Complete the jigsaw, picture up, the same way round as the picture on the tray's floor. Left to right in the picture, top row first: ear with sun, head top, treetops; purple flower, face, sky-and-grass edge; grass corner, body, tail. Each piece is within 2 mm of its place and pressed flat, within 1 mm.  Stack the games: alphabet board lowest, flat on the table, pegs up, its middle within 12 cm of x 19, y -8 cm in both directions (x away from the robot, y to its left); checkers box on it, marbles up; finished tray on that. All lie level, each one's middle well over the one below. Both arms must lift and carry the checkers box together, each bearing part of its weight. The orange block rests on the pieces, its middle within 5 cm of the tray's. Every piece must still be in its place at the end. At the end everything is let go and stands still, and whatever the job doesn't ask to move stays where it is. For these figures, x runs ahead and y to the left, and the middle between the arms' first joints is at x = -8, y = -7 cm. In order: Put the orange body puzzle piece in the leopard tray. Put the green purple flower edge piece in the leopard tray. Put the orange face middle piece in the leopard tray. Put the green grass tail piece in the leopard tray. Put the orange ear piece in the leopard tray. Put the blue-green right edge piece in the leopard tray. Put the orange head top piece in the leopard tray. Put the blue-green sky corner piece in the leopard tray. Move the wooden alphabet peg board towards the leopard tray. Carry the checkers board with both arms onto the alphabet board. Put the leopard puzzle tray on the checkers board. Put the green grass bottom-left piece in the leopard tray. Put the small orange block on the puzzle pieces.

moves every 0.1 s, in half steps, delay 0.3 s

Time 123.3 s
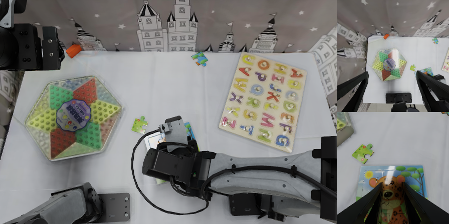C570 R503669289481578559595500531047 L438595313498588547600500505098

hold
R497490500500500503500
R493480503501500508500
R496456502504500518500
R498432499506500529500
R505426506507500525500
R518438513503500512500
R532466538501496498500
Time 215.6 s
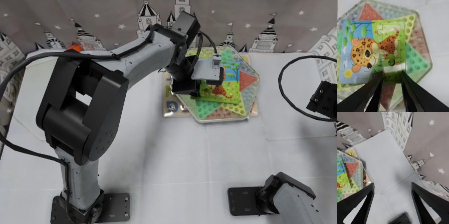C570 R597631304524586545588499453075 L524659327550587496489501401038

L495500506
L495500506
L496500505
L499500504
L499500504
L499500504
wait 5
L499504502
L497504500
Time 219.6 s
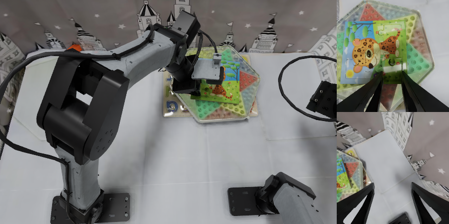C570 R597631304524586545588499453075 L524659327550587496489502401038

hold
L500500500500500500514
L500500500500500500514
L500500500500500500509
hold
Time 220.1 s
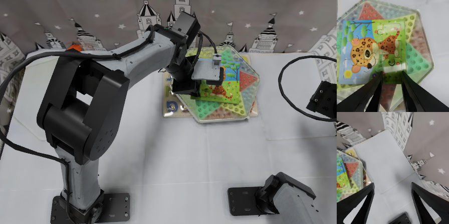C570 R597631304524586545588499453075 L524659327550587496489501401040

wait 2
L502484501504500498500
L502466504508500496500
L500450503512500494500
L502432501516500492500
L492420504514498491481
L483418510510496493481
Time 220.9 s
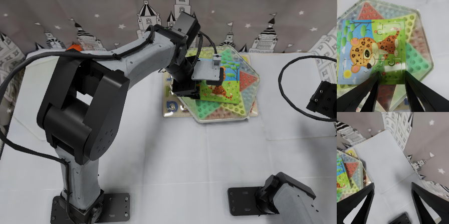C570 R597631304524586545588499453075 L524659327550587496489502401051

L454436516504488491489
L431446524501482491500
L436454523503484490500
L434466519501484488500
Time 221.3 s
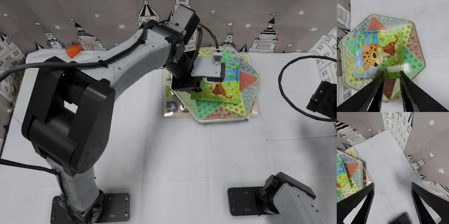C570 R597631304524586545588499453075 L523651327552585501490507401033

L433476514501486486500
L427478516500486483500
L417474526504482484500
L421470531508484481500
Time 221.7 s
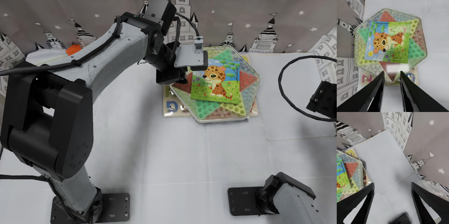C570 R597631304524586545588499453075 L512647331554584506502506400033

L426470528510484483500
L426470528510484483500
L423470528510484483500
L423470528511484481500
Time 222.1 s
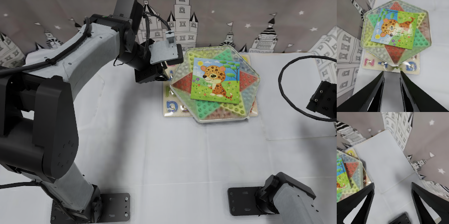C570 R597631304524586545588499453075 L498648334557581511515503401033

L421472527511484481500
L422472525513486482500
L424472527513486482500
L423474528513486485500
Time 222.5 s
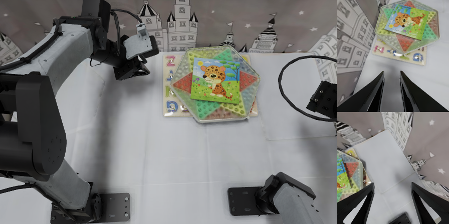C570 R597631304524586545588499453075 L484647339560577519528502404033

L423478528512484484500
L423482528511484485500
L421486531511484485500
L418486535511484485500
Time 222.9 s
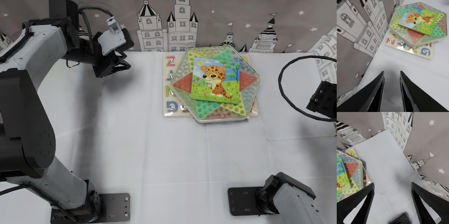C570 R597631304524586545588499453075 L470646343562573528539502408033

L418482539513484485500
L416478541515484486500
L418478539515484486500
L418480539515484486500
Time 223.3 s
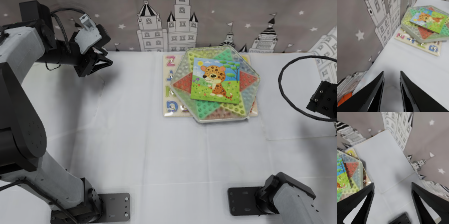C570 R597631304524586545588499453075 L456646346563569536550500414033

L416480538515482486500
L414480537515482486500
L413480538515480486500
L413486538515480486500
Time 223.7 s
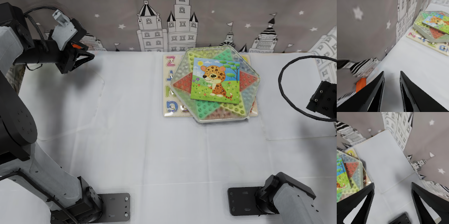C570 R597631304524586545588499453075 L443646350561564546560500420033

L411492537514480488500
L414498537514480488500
L429518533514484491500
L446530527513488492500
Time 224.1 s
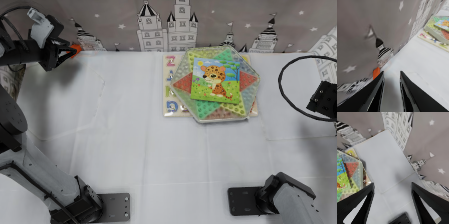C570 R597631304524586545588499453075 L429646355559559555569500427033

L461536524512492494500
L474526516509496494500
L483524510508498496500
L489522505508498496500
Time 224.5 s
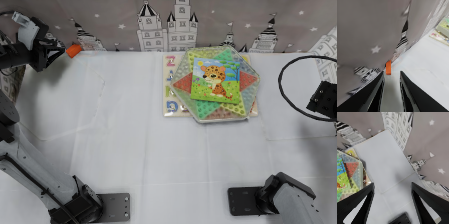C570 R597631304524586545588499453075 L419651358555555562575499434033

L492526504505498496500
L493526503505500496500
L490522503
L492514501
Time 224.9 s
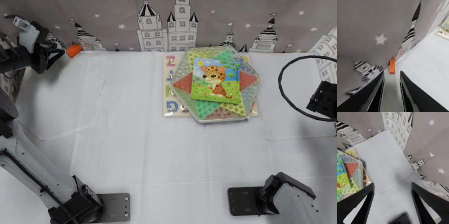C570 R597631304524586545588499453075 L417656360555554564576500435033

L493512500
L493514500
L494518498
L494518498
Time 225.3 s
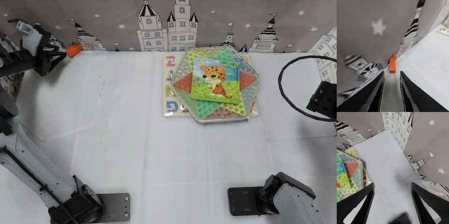C570 R597631304524586545588499453075 L417659360555554564576500435033

L494512498
L494506498
L494502498
L494502498
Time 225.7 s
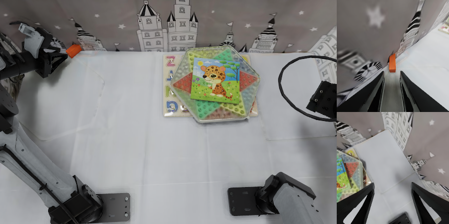C570 R597631304524586545588499453075 L417661360555554564576500435033

L494502498
L494502498
L496502499
hold
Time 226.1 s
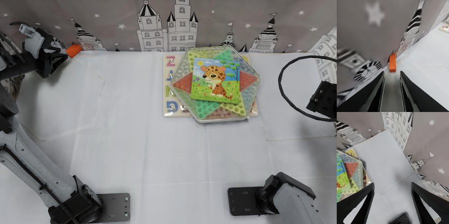C570 R597631304524586545588499453075 L417662360555553565576500435033

hold
hold
hold
hold
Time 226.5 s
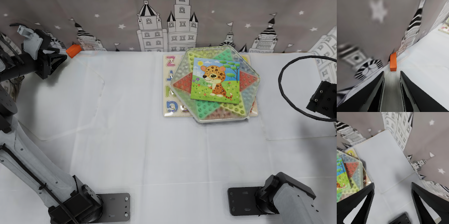C570 R597631304524586545588499453075 L416662360555552565576500435033

hold
L503504502
L507508507
L513516512
L520522517
L526524522
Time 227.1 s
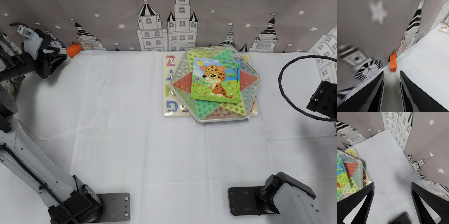C570 R597631304524586545588499453075 L416662360556551565576500435033

L528524525
L524520525
L516518522
L507514515496494502500
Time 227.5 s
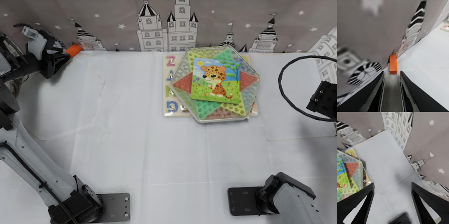C570 R597631304524586545588499453075 L418665362556551565575501434033

L503512510496494502500
L499508504493494503477
L499508504493496503477
L499508504493496503488
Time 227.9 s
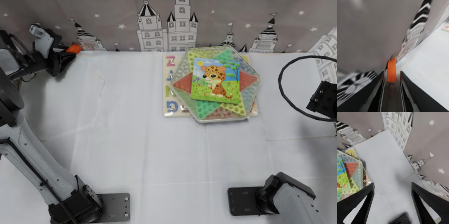C570 R597631304524586545588499453075 L421666365557549565575501434033

L499508504495496504494
L499508504495496504495
L499508502495498504495
L496490505499498504504
